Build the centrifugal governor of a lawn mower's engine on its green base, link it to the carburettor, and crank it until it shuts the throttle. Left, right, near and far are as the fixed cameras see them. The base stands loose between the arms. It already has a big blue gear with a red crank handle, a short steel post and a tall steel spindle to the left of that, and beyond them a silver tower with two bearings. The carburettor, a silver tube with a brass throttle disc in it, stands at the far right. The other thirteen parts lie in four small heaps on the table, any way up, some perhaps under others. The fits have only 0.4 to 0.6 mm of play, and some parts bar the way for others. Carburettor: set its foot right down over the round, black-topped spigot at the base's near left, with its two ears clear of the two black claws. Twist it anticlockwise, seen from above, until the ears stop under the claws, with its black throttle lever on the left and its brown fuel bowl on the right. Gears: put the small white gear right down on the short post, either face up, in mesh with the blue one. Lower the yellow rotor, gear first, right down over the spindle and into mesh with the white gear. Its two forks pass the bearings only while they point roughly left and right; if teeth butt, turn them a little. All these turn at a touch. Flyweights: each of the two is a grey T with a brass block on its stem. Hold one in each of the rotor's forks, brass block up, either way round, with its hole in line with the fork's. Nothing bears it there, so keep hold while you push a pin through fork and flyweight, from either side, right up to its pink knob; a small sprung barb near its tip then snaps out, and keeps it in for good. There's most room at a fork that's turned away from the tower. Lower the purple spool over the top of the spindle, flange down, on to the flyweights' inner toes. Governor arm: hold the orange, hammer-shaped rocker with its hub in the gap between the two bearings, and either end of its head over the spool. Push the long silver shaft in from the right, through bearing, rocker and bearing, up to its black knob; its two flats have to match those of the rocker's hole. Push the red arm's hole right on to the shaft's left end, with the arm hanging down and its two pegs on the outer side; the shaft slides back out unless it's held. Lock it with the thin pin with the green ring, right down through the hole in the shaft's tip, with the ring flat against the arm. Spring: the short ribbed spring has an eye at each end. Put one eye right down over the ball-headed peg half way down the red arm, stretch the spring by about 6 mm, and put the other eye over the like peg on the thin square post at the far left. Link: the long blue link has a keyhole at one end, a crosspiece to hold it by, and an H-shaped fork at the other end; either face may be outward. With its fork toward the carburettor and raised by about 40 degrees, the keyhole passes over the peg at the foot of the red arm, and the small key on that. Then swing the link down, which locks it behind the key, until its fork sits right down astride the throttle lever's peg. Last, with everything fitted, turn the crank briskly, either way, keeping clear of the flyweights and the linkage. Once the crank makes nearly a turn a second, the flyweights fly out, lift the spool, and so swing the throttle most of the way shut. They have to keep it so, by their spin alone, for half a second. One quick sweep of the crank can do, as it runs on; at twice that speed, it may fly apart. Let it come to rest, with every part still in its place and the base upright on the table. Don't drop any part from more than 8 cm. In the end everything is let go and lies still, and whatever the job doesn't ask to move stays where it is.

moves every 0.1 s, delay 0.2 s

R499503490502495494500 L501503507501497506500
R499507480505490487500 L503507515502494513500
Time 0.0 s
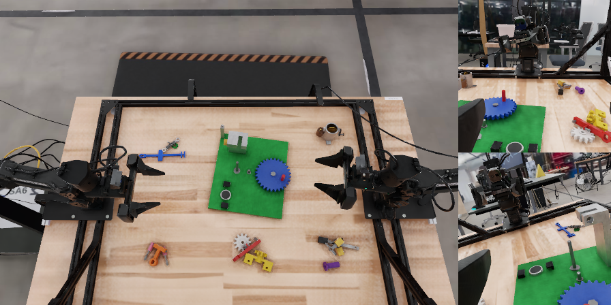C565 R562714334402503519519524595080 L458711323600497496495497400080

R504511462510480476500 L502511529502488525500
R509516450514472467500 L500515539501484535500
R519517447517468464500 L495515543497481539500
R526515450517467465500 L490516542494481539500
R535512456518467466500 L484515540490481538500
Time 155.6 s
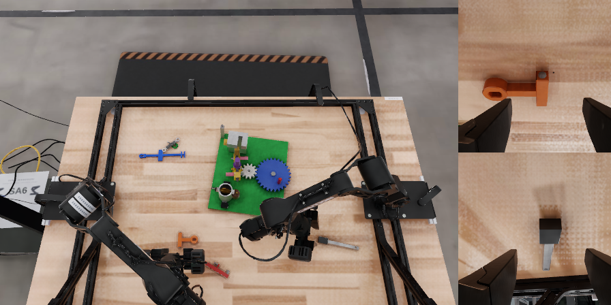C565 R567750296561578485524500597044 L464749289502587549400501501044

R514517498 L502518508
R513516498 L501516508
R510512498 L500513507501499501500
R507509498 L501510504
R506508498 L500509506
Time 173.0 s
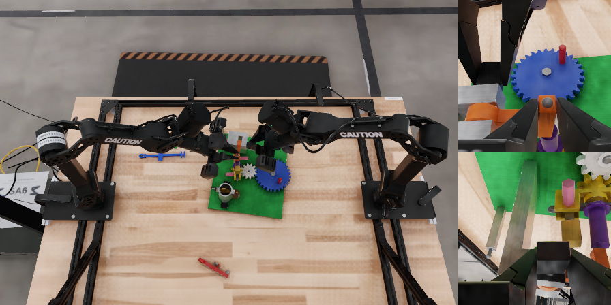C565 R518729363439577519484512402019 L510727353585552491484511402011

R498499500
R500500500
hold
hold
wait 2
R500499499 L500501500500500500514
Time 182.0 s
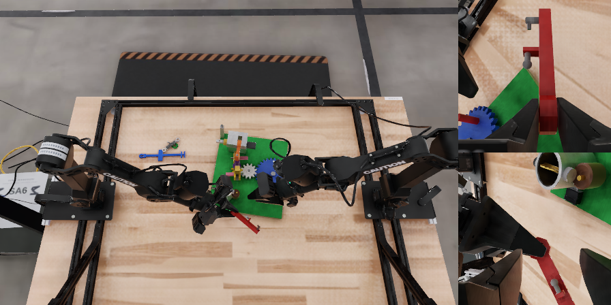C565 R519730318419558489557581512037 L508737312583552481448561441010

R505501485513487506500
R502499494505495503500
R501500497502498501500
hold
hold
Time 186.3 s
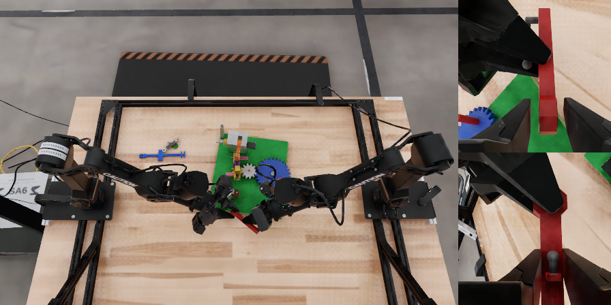C565 R513737306418554482541578548013 L508737312583552481448561441020

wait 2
L495497501
L490494502
L481491505
L476487506
L480490504
L487494502
L494498501
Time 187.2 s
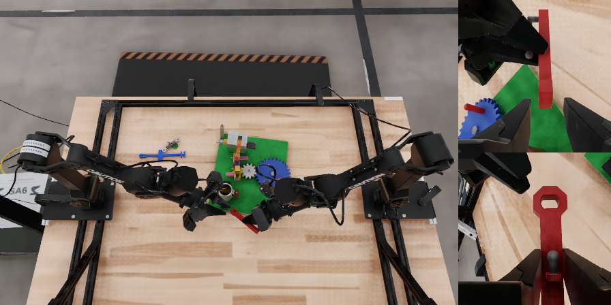C565 R513737306418554482541578548013 L501732314583552481448561440020

L498499501
hold
hold
hold
hold
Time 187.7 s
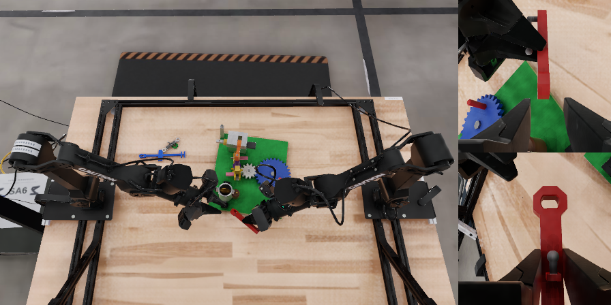C565 R513737306418554482541578548013 L498731314583552481448561440020

hold
R509500502506496500490 L496499500503500500527
R517499504511492500490 L493497501505500500527
R523500507522483500490 L496498500521512499517
R525501507529476499490 L501500499536523497500
R505502504531473499490 L503499497543530495500
R483502502529473499490 L503500497543532495500
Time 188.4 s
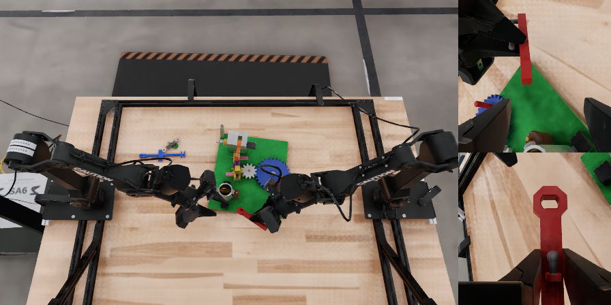C565 R520736308421559480531565569013 L497730314582555483444571458046

R477500500520480500490 L503500498542532495500
R482501500512487500490 L503500498541533494500
R491502499504495500490 L502500498540533493500
R497500500 L502499498539534493500
L501499499537533493500
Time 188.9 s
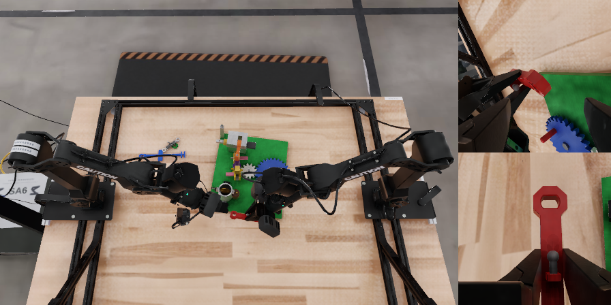C565 R514737309430568476503535594013 L498730313576561479454574548046

L501499499535532493500
L501500499524523495500
L501500499515514497500
L501500500506506499500
hold
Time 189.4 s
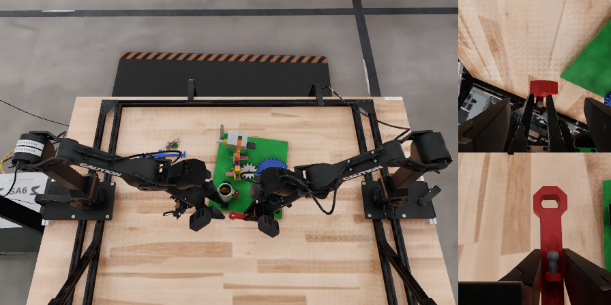C565 R514737309430568476502535594013 L498729312571566475498537593046

hold
hold
hold
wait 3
L503503499500500500487
L506505498500500500487
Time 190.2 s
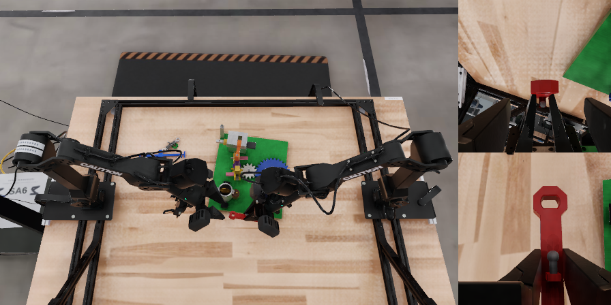C565 R514737309430568476502535594013 L499729312570566475502534594046

L512507496499500499491
L516510496
L514509496
L510508496
L508507497
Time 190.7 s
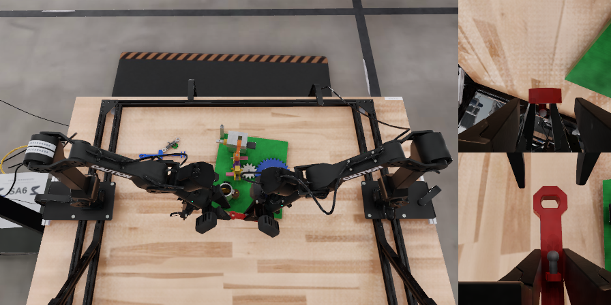C565 R514737309430568476502535594013 L503733311571566474502535594034

L508505498
L506503498
L504502498
L501501499
hold
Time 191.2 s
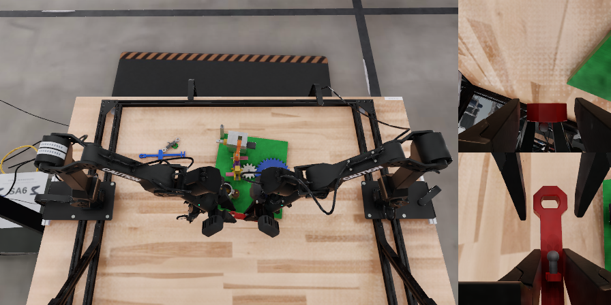C565 R514737309430568476502535594014 L507736309571566474502535594034

hold
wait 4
L500500500500500499475
L500501500500500500475
L500500500500500500485
L500499500500500500487
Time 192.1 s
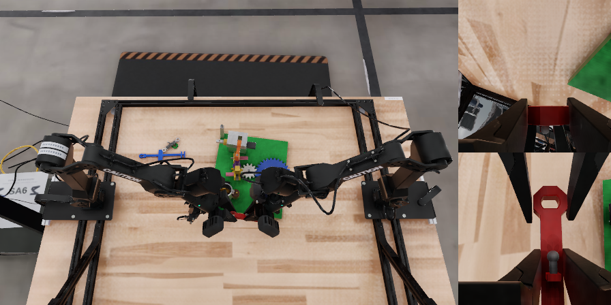C565 R514738309430568476502535594014 L507736309571565474502535594023

L500500500500500500486
L501499500500500499487
hold
hold
hold
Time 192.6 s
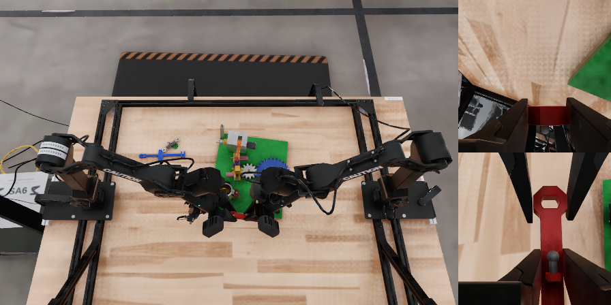C565 R514738309430568476502535594014 L507736309571565474502535594023

hold
R500500500500500500514
R500500500500500500511
R500500500500500500509
hold
hold
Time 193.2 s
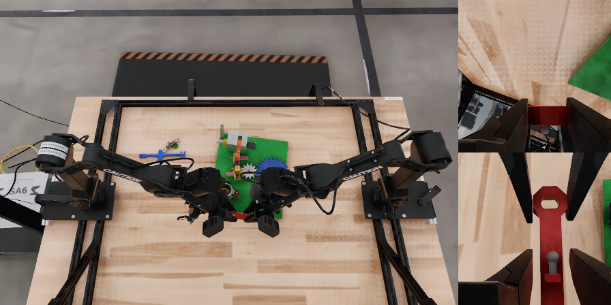C565 R514738309430568476502535594024 L507736309571565474502535594023

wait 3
R504496502
R508492503
R516487506
R521484507
R517487505
R510492503
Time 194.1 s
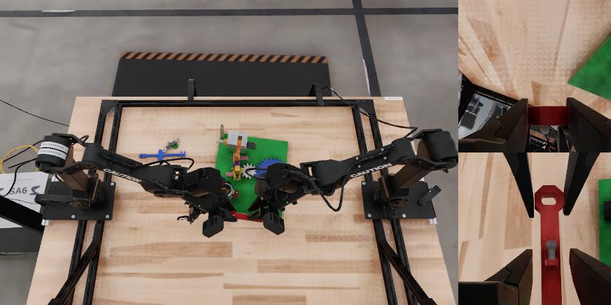C565 R518733310430568476502535594024 L507736309571565474502535594023

R504496502
R502500501
hold
hold
hold
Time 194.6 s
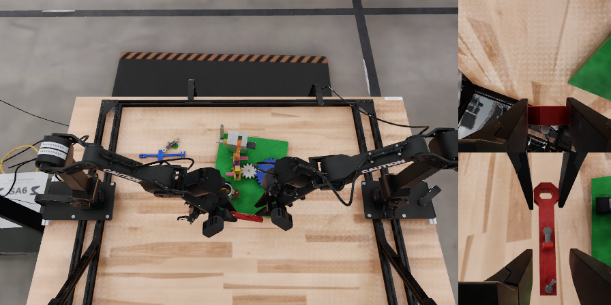C565 R522730311430568476502535594024 L507736309571565474502535594023

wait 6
R505499511503501502521 L489499501496496503490
R510499522506502504521 L478498501492493505490
R517499544512505508513 L457499503483485509490
R521499560516507511500 L441500504477480512490
R515497569520508511500 L435505507472474516490
R505493571522508510500 L436510510471471518490
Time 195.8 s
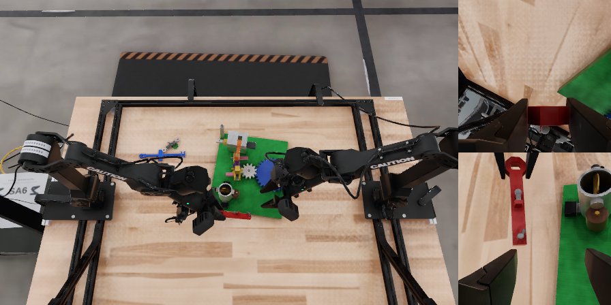C565 R527730323425564486503525597044 L495735310570567474485549586023

R495490567521508508500 L449510514470466517490
R490489564519508506500 L461510517470463517490
R491492545513506503500 L479504523471461516490
R494495529508504501500 L490499528472460516490
R497499511503501500500 L505491534474458514490
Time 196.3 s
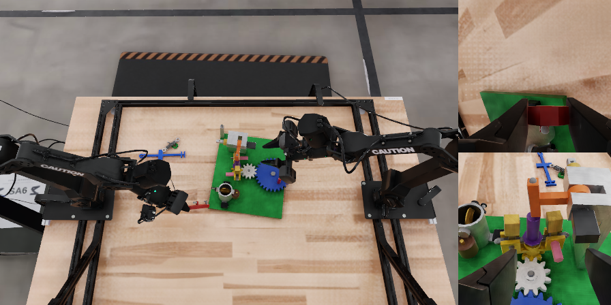C565 R528726356417553516514492599045 L470738317563574477432567529023

R499500504 L513487538475457512490
L521485546476457511490
L525485551476456510490
L526486557478458508490
L525488559480460507490
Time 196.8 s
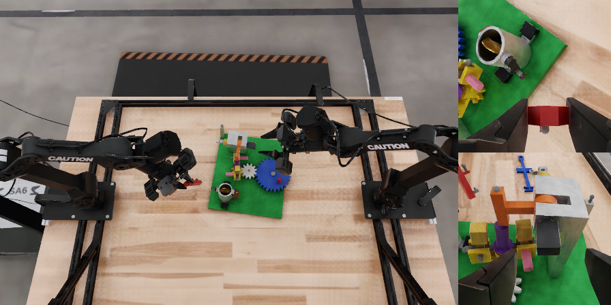C565 R527725361417551521517488598045 L474733336558580490428545447023

L522492562481461506490
L520494562482463505490
L520501541488475503490
L520506519494488501490
L515507503498497500490
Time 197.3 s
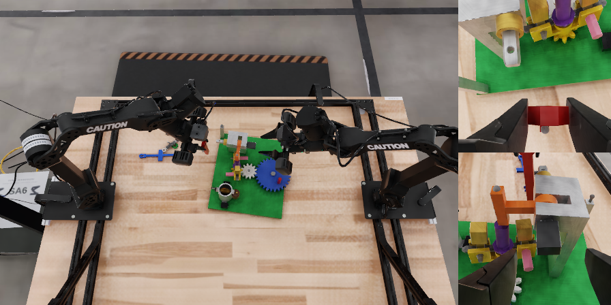C565 R527725361417552521517488598045 L486729366552585501479514403023

L510504501
L505501500
hold
hold
hold
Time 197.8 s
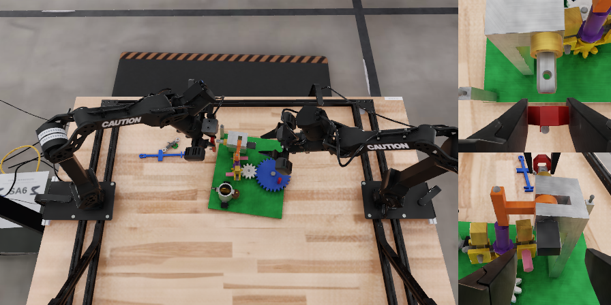C565 R527725361417552521517488598045 L491732368552586501484510402023

hold
R498501501500500500485
R496503500500500501485
R492506501500499501491
R489508503
R488509503
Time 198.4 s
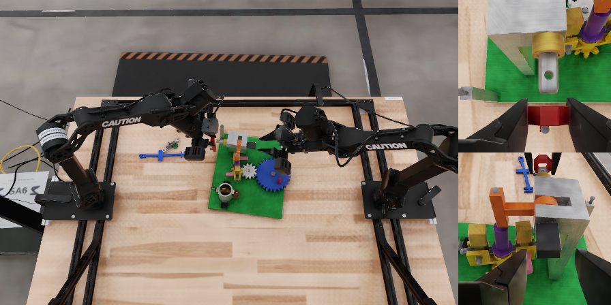C565 R526726361417551521517488598031 L491732368552586501484511402023

R488508503
R491506502
R494503502
R498501501
hold
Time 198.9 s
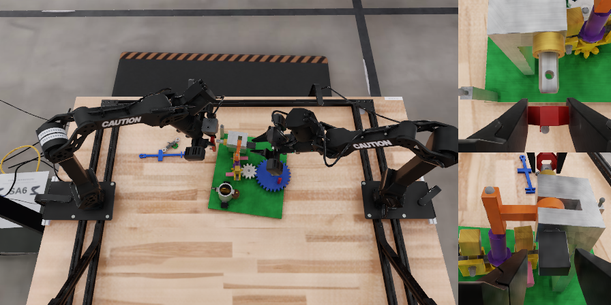C565 R520730362416551519515488598030 L491732368552586501484511402023

R500500500500500501476
R500501500500500500476
R500501499500500500487
R500501500500500500489
R500500500500500500489
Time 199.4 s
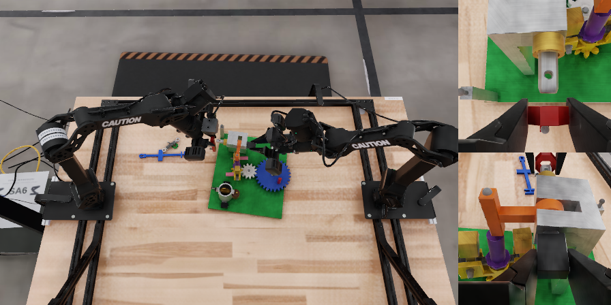C565 R520730363416550520516488598019 L491732368552586501484510402023

R500501500500500500489
R500500501
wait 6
L501500500
L503499499
L505498498501501500490
L505499498
L505500499
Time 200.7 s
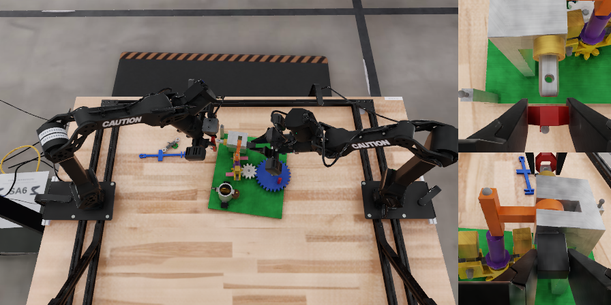C565 R520730363416550520516488598019 L492731368552585501484511402023

L504501499
L502501500
hold
hold
hold
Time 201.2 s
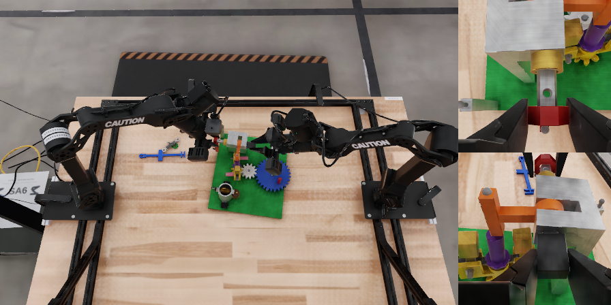C565 R520730363416550520516488598018 L494731368552586501484511402023

L502500499
L504500499
L505499500
L505501499
L505501499
L505500499
L504500499
L505500500
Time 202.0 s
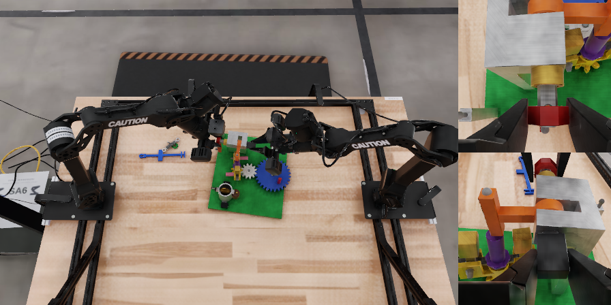C565 R520730363416550520516488598018 L496731367552585501484511402023

L505501500
L504500499
L504500500
L505500500
L503501500
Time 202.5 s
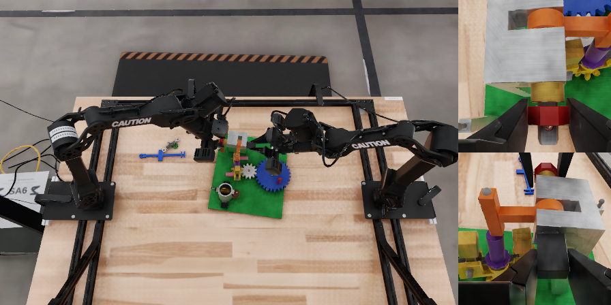C565 R520730363416550520516488598018 L498731367552586501484511402023

hold
hold
L500500500
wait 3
L500500500
L500499500
hold
hold
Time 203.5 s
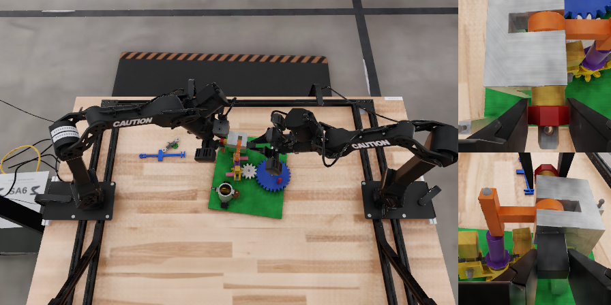C565 R520730363416550520516488598018 L499731367551586501484511402023

L500499500500500500514
L500499500500500500509
L500500500500500500506
hold
hold
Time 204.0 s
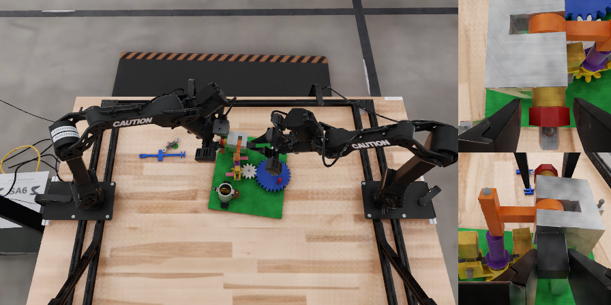C565 R520730363416550520516488598018 L499731367552586502484511402032

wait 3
L497495499
L494489499
L489478499
L486471500
L468477509496488505514
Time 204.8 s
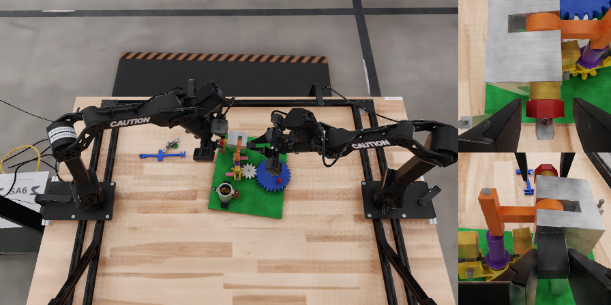C565 R520730363416550520516488598019 L497729366551586501484511402031

L451487519492475511514
L442507523489467516509
L441521522489465518500
L445537517490467518500
L448546513490470518500
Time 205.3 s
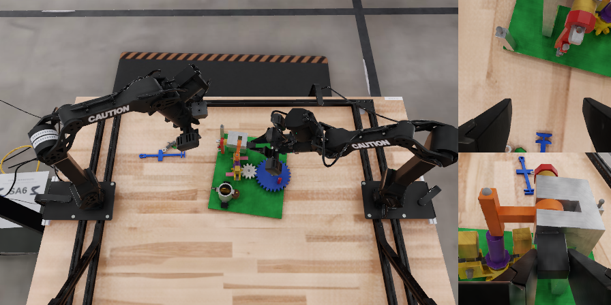C565 R520730363416550520516488598019 L477723373535593506516501401044

L455548506491475517500
L457547503492478516500
L470533500495485511500
L480521500497490507500
L492509500499496503500
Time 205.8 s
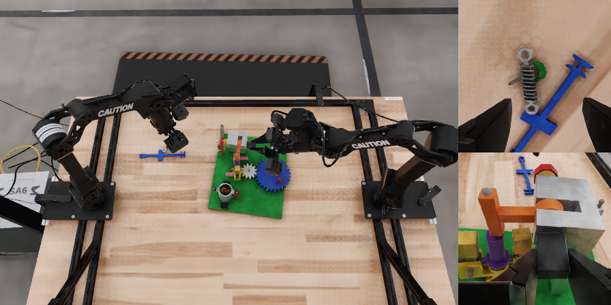C565 R520730363416550520516488598019 L453744377505600501559498419044

L497503500
hold
hold
L501504500500500500480
L500509500500500500480
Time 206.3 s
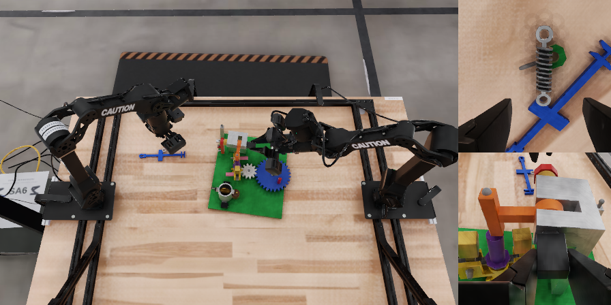C565 R520730363416550520516488598019 L450748377500600499564499423044

L499516500500500500487
L499521499
L499520499
L500515500
L500512500
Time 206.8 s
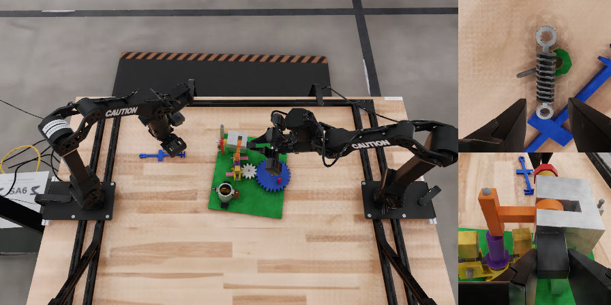C565 R520730363416550520516488598019 L450754377500600499564499423025

L500511500
L499508499
L500504499
L500502500
hold
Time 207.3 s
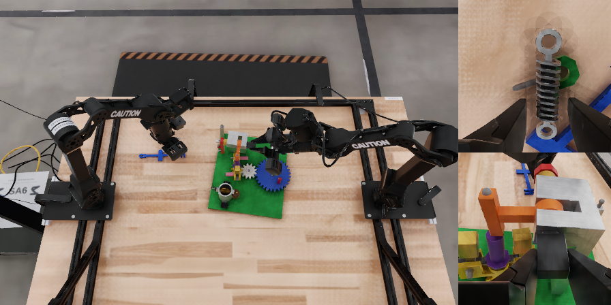C565 R520730363416550520516488598019 L450759377501600499564499423025

L500501500500501500475
L500500500500500500475
L499500500500500500487
L500500500500500500488
L500500500500500501488
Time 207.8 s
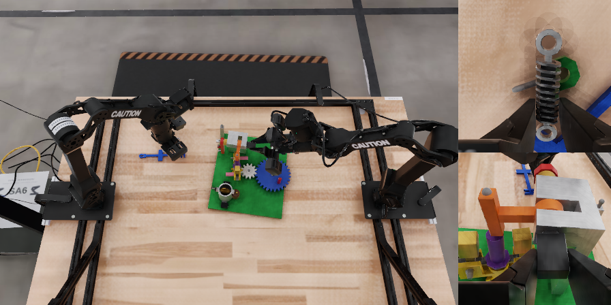C565 R520730363416550520516488598019 L450759377500600499563499423013

hold
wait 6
L499495500
L500490500
L500481500
L500475500
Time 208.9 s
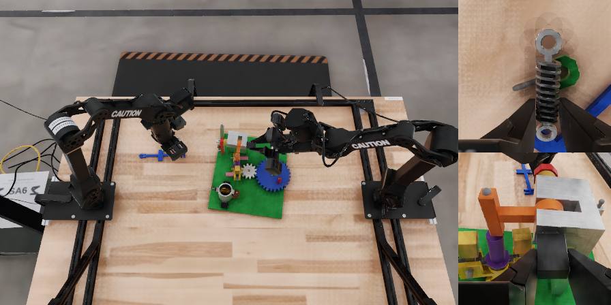C565 R520730363416550520516488598019 L450758377500600499563500423013

L500479500
L499487499
L500494500
L500498500
hold
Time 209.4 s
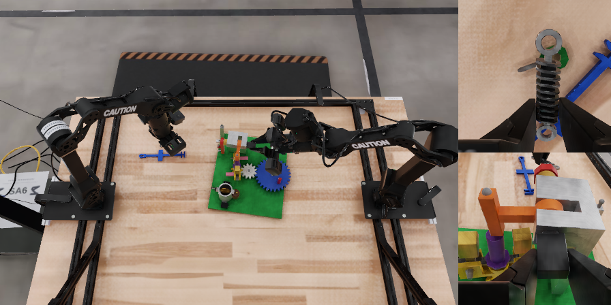C565 R520730363416550520516488598019 L450750377500600499563500423013

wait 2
L504501490499504500490
L509501480499508500490
L514504458499516500490
L516505444499522500490
L511507435498525501490
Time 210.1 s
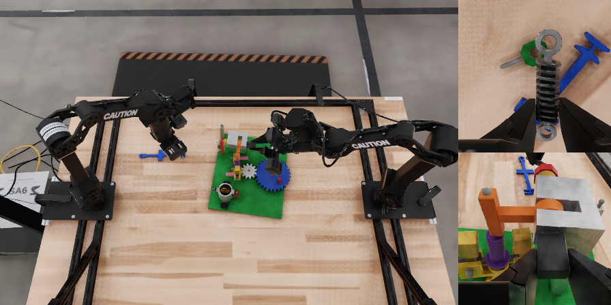C565 R520730363416550520516488598019 L451750373499600499560500420013

L506506435498525501490
L498507434499525501490
L492508435499526501490
L490510450499521501490
L490512466499515501490
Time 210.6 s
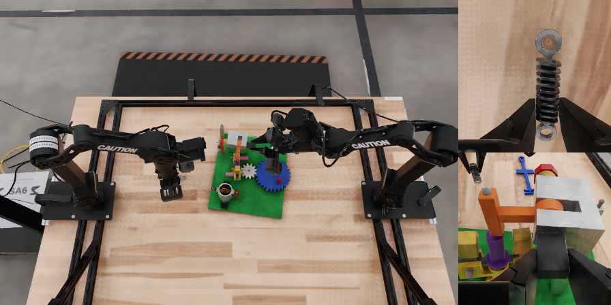C565 R520730363416550520516488598019 L456752343498600498522498402013

L495513485499507500490
L498514495
L500510500
L500506500
L500503499
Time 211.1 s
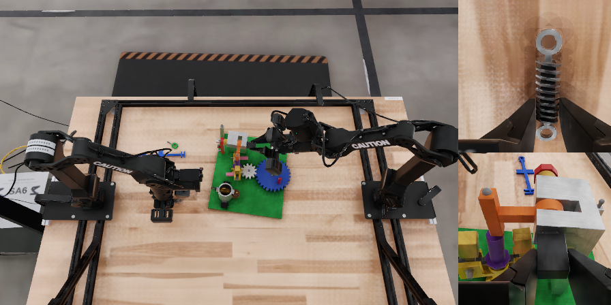C565 R520730363416550520516488598019 L452759328497600497500497400013

hold
hold
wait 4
L499500500500500500514
L500500501500500500513
L499500500500500501511
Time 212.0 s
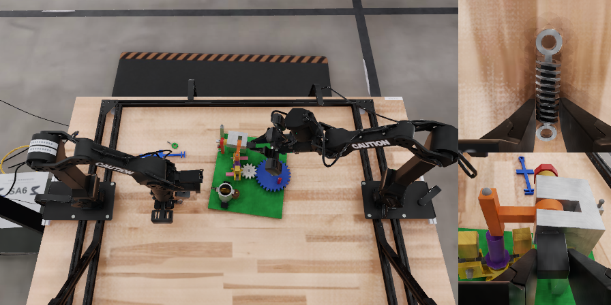C565 R520730363416550520516488598019 L452760328496600497500497400013

hold
hold
hold
hold
hold
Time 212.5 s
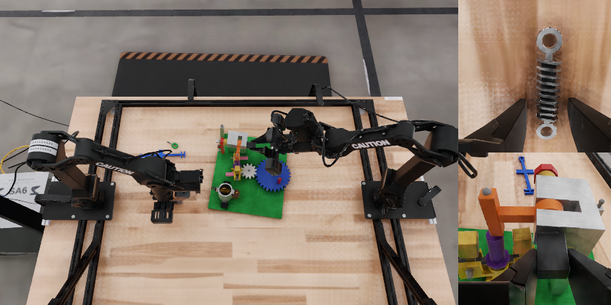C565 R520730363416550520516488598019 L452760328496600497500497400025

L500494501
L501489500
L501479500
L500471501
L495476524503509500520
L490485547505517501520
L494491560506522503512
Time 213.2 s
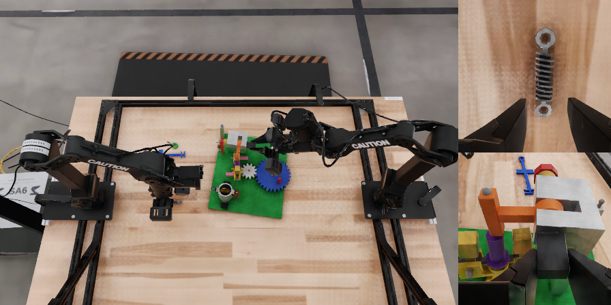C565 R520730363416550520516488598019 L452751329496600497499497400029

L500492561506522504500
L507495561504519505500
L511497560503517506500
L513500556501515506500
L512502554501514505500
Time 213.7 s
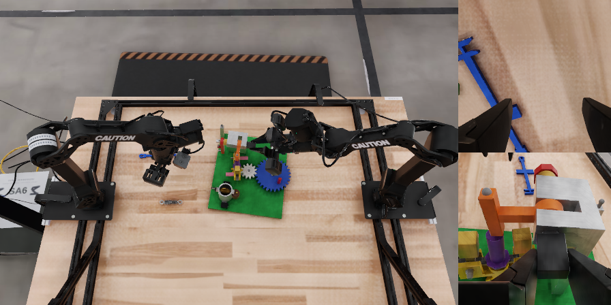C565 R520730363416550520516488598019 L452747358491599506465502406044

L507503539500509504500
L504503525501506503500
L501502510500502502500
L500501504
hold
